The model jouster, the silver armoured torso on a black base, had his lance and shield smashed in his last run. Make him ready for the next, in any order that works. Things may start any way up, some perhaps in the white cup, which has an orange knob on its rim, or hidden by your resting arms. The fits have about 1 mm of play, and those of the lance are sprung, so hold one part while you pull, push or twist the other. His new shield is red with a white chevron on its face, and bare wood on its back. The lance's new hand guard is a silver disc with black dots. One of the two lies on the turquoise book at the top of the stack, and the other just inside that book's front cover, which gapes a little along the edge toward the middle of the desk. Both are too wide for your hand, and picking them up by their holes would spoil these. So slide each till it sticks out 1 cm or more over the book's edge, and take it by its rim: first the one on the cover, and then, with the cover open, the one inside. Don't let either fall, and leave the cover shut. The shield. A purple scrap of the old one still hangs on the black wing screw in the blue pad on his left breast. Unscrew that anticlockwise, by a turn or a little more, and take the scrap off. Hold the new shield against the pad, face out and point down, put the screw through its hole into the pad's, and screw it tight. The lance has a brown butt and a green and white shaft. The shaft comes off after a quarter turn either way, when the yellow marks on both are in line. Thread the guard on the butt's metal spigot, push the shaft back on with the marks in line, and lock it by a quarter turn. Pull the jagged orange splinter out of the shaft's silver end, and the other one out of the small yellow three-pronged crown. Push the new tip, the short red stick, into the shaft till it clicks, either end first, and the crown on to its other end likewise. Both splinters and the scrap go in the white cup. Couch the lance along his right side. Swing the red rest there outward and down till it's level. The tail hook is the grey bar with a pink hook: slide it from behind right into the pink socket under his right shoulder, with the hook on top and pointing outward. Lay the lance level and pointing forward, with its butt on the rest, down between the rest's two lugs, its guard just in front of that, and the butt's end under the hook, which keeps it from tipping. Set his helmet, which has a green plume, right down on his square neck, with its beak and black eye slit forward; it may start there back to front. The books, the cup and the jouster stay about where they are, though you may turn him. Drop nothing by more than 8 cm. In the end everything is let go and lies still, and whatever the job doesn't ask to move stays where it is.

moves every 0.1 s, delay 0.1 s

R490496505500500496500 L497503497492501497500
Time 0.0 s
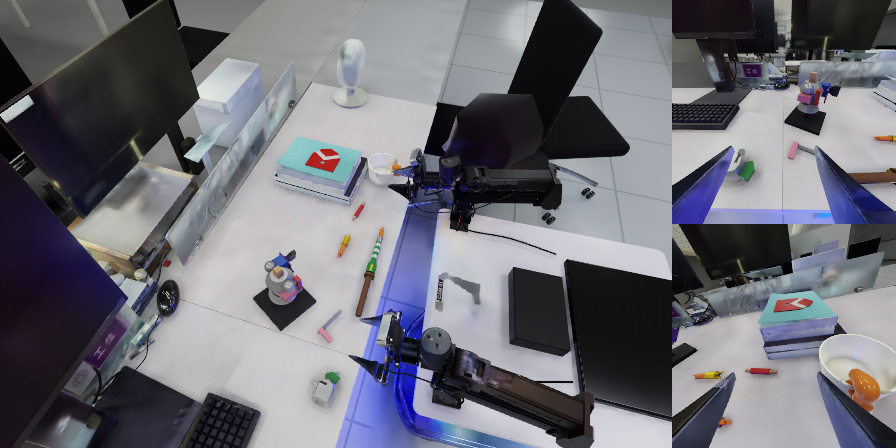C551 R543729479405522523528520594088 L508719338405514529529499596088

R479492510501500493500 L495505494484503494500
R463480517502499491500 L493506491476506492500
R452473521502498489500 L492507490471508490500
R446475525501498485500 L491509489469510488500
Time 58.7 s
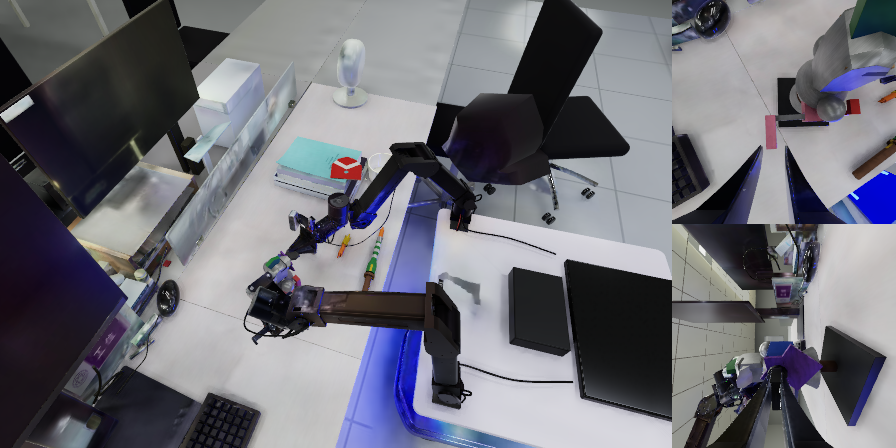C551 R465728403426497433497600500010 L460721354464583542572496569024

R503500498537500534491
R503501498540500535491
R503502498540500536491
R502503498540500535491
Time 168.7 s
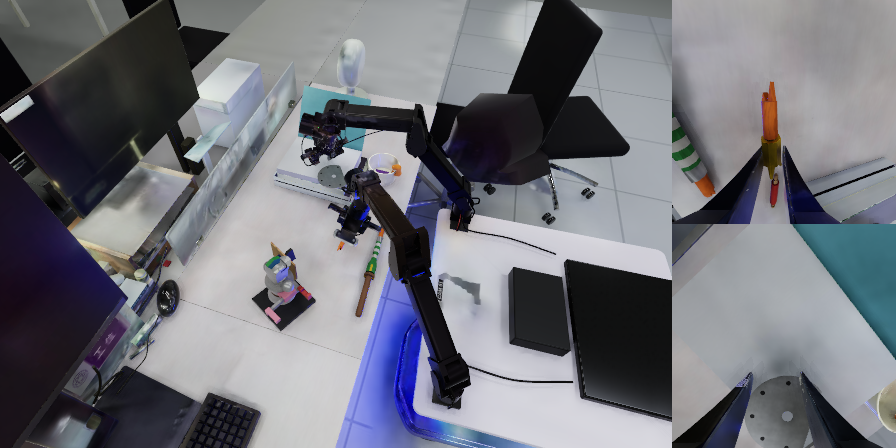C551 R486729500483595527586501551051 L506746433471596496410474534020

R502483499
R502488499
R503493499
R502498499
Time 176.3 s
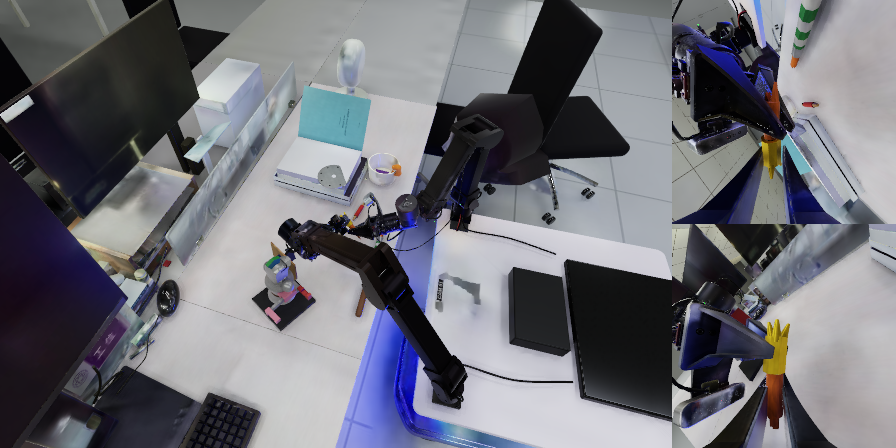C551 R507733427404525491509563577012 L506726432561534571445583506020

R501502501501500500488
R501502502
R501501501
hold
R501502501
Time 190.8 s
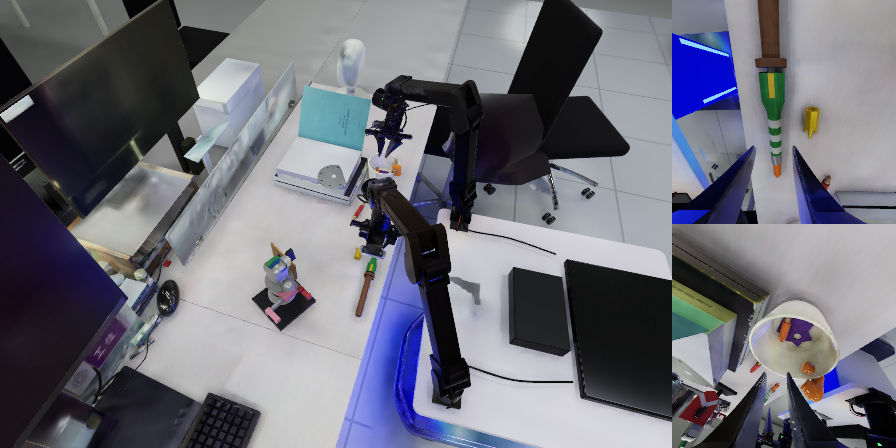C551 R539733510479594472596526512022 L529745421498600493404500527040

hold
L499508499
L498517499
L498514500
L497513501
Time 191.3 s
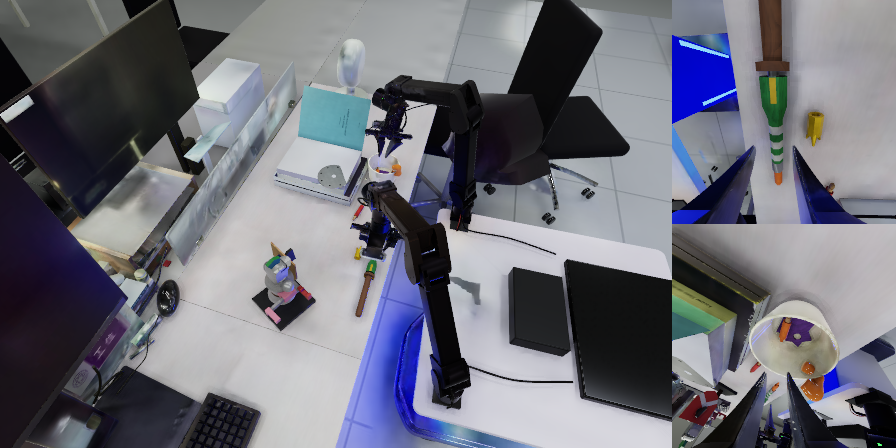C551 R539733510478594472596526512022 L529748420498600492404500527040

L497515501500499500500
L497512501
L497512501
L498513500
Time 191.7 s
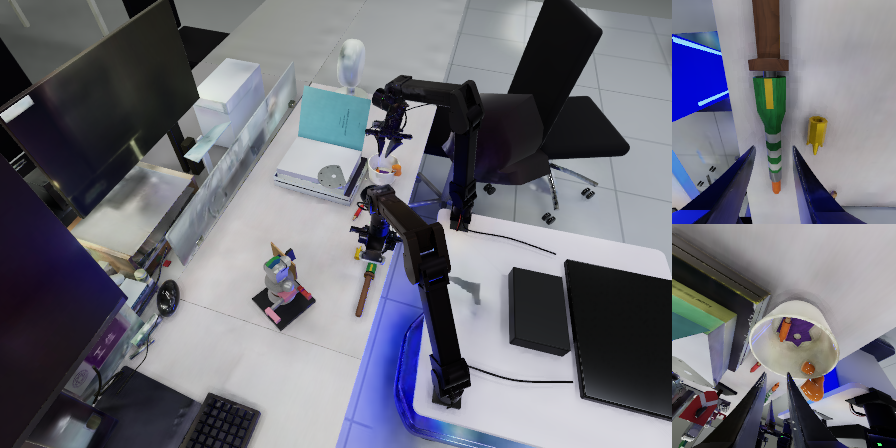C551 R539733510478594472596526512022 L529751420498600492403500526040

L498513500
L498512500
L498511500
L498511500
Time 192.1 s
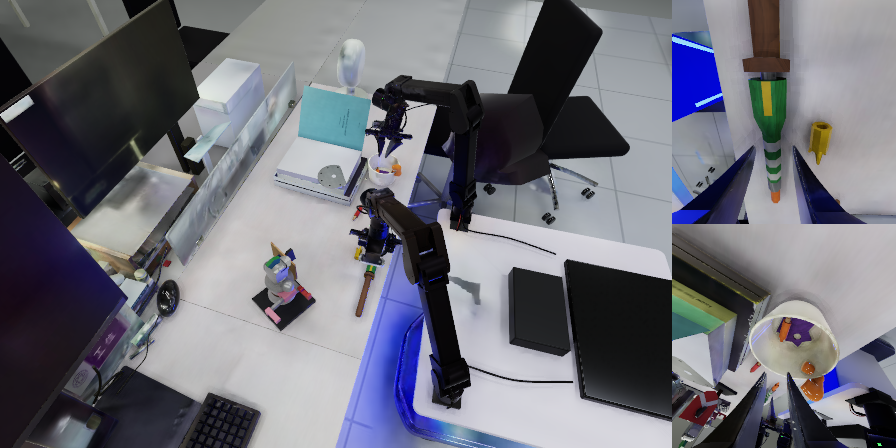C551 R539733510478594472596526512022 L529754420498600492403500526040

L498508500
L498506500
L499504500499500500460
L499504500499500500460
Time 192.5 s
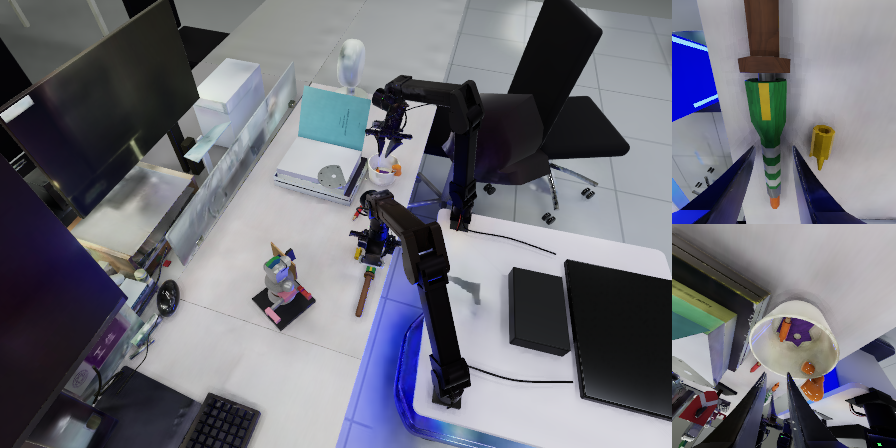C551 R539733510478594472596526512022 L529755420498600492403500526040

L499503500500500500473
L499502501500500500483
L499502501500500500483
L499502500500500500483
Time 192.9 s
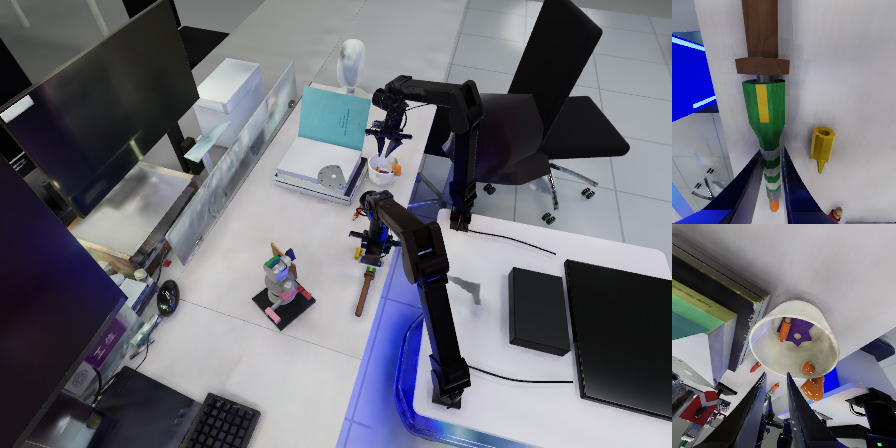C551 R539733510478594472596526512022 L528756420497600492403500526018

L499500500
L499499501
hold
hold
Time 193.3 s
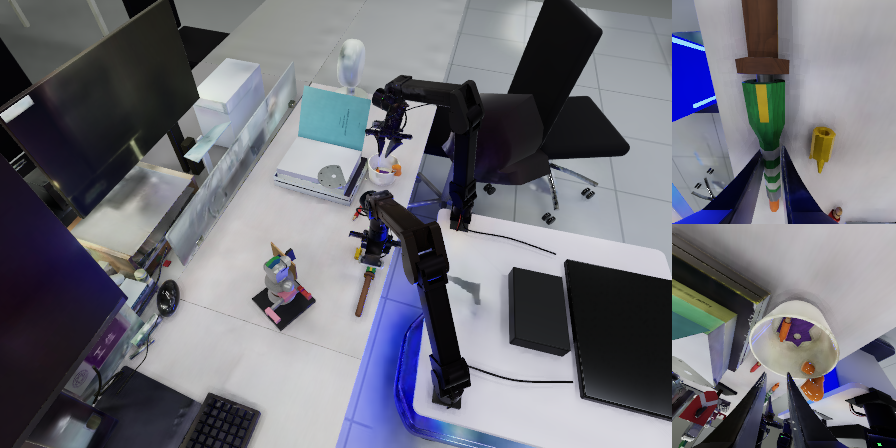C551 R539733510478594472596526512022 L528756420497600492403500526018

hold
hold
hold
hold
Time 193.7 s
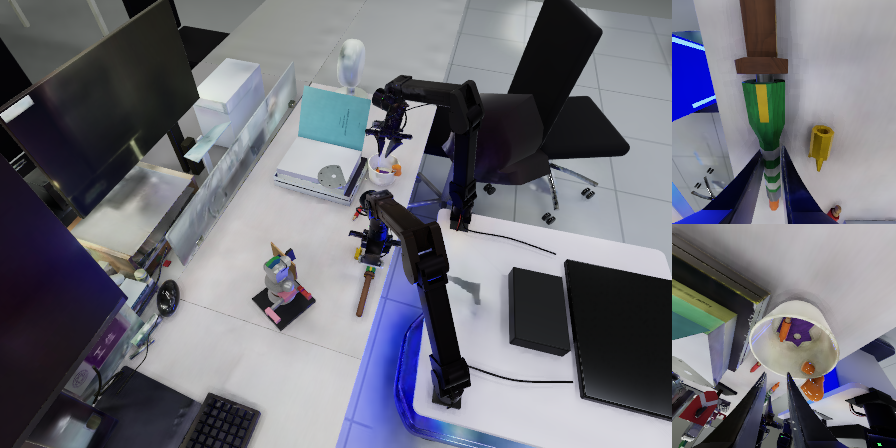C551 R539733510478594472596526512022 L528756420497600492403499525018

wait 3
R506495493500495501500 L501490500
R512490485500491503500 L501480499
R521482473501484505500 L497471495502502501490
R528478466501479507500 L493466490504503502490
